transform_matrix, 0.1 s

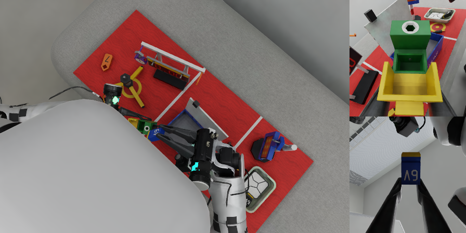R 186 33 274, -35 89 29, -74 -46 49, 19. L 173 91 157, 56 -75 -35, -83 -52 -22, 28. Camera 168 -14 795, 11 11 -99, 69 -72 0
right matrix: -0.574 -0.740 -0.350 0.186 0.044 -0.455 0.889 0.033 -0.818 0.495 0.294 0.274; gripper: 0.019
left matrix: 0.018 -0.828 0.560 0.173 -0.411 -0.517 -0.751 0.091 0.912 -0.216 -0.350 0.157; gripper: 0.028

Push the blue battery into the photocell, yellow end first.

right matrix: -0.349 -0.812 -0.467 0.178 -0.111 -0.459 0.881 0.045 -0.931 0.359 0.070 0.271; gripper: 0.000
left matrix: 0.018 -0.828 0.560 0.174 -0.411 -0.517 -0.751 0.091 0.911 -0.217 -0.350 0.157; gripper: 0.000
